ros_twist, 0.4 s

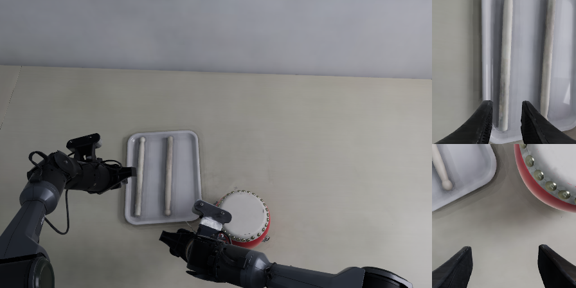R 181 94 107, 28 12 -95, -28 -94 -20, 58. L 330 292 113, 32 -29 -90, 8 -94 33, 24. Camera -10 57 944, 47 1 -88, 4 -100 1

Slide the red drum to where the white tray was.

right_twist: {linear: {x: -0.012, y: -0.075, z: -0.102}, angular: {x: -0.30, y: 0.01, z: -0.26}}
right_gripper: {position: 0.058}
left_twist: {linear: {x: 0.000, y: 0.000, z: -0.001}, angular: {x: 0.00, y: 0.00, z: 0.00}}
left_gripper: {position: 0.025}
